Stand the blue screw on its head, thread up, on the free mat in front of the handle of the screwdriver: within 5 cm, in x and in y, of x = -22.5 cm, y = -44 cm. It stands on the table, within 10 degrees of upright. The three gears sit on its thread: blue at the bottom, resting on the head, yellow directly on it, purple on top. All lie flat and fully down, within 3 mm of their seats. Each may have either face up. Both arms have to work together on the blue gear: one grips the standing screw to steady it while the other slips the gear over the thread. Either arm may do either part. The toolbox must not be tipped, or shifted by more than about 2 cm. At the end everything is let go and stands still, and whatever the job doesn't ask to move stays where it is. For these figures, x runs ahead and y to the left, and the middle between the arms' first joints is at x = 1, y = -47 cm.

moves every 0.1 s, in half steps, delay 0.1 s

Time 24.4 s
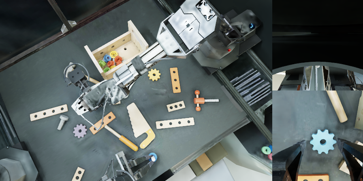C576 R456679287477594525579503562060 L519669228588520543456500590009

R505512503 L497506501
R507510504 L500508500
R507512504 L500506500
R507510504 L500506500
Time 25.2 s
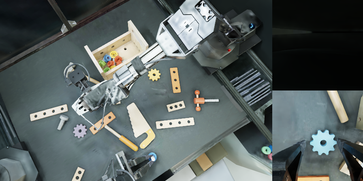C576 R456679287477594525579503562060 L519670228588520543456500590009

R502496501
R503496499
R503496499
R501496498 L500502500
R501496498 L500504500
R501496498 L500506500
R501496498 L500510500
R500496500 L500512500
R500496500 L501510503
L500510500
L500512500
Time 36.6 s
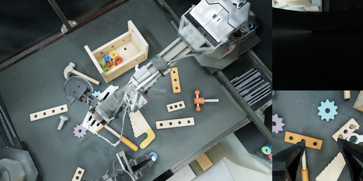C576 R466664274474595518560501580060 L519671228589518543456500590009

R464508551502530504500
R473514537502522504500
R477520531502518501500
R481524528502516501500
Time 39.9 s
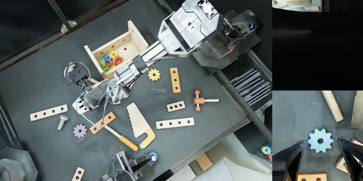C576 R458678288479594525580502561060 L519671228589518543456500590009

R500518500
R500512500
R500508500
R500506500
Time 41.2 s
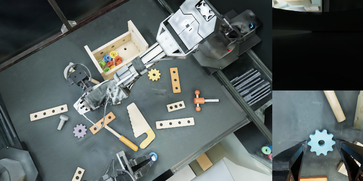C576 R458681288479594525580502561053 L519671228589518543456500590009

R498500499500500500485
R500500500500500500485
R502476497500494500490
R506452494501486498490
R518428480499474497490
R527412465498464499490
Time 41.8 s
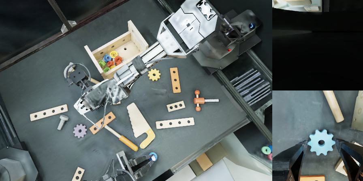C576 R458678288479594526577500564053 L519671228589518543456500590009

R538418449496458499490
R550434435497456498490
R558452430497454498490
R559460429497454498490
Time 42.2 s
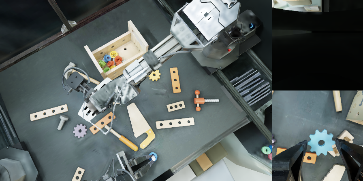C576 R465667281476595520559498581053 L519671228589518543456500590009

R559466429497454498490
R561468430496456499490
R539476451497470501490
R540476450494470501490
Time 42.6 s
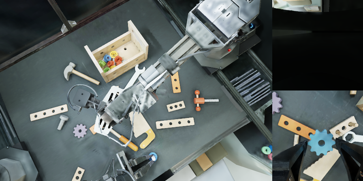C576 R474664269474596513537497593053 L519671228589518543456500590009

R548474445496464499490
R557470435494456501490
R564470425494454501490
R566472426494454501490
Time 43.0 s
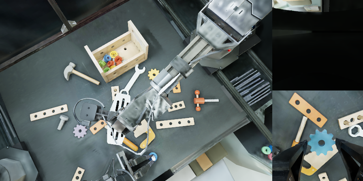C576 R482662261473596507516498599053 L519671228589518543456500590009

R564472427495454504490
R541478453496470502490
R542476451495470504490
R548476445493464503490
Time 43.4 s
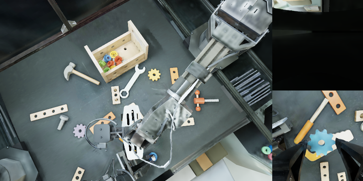C576 R491659250471596499493499600053 L519671228589518543456500590009

R537476458493472503490
R547476447493468503490
R552476443495464504490
R540478454495472504490
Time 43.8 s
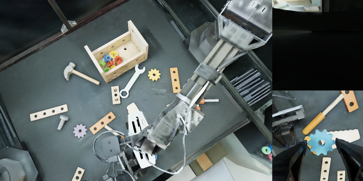C576 R498657243471595493475500597053 L519671228589518543456500590009

R547480450493470503490
R551478445493464503490
R556478436492456504490
R559482436492456504490
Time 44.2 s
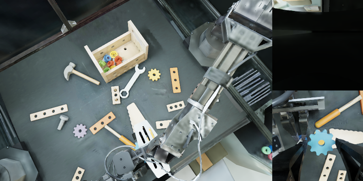C576 R505656235472595486456500590053 L519671228589518543456500590009

R542482454492470504490
R530494465492470504490
R525502469493468503490
R523502472493472503490
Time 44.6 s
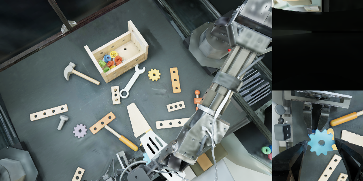C576 R512656228473594478439501579053 L519671228589518543456500590009

R519508482494484501490
R513514487497492501490
R510516492
R511516490
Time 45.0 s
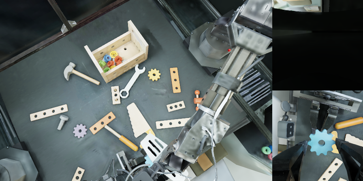C576 R513657226474593475433501574053 L519671228589518543456500590009

R510518492
R510516492
R510516492
R510518492
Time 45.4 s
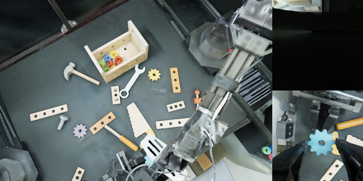C576 R513659226474593475432501573053 L519671228589518543456500590009

R510514492
R509508494
R511506495
R511506495
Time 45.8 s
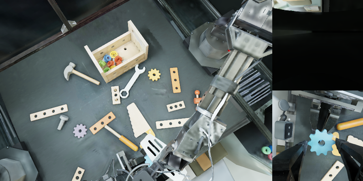C576 R514661226474593475432501573053 L519671228589518543456500590009

R510502492
R510502492
R507502493
R506502494
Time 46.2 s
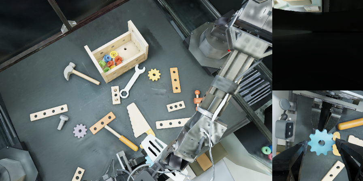C576 R514661225474593474431501573053 L519671228589518543456500590009

hold
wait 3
R501502498
R504504498499500497490
R504506498
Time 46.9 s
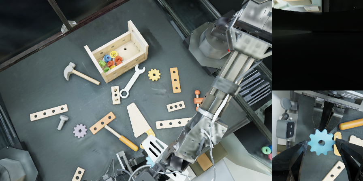C576 R515662225475593474431502572053 L519671228589518543456500590009

R501508498
R500508500
R499508502
R501508503
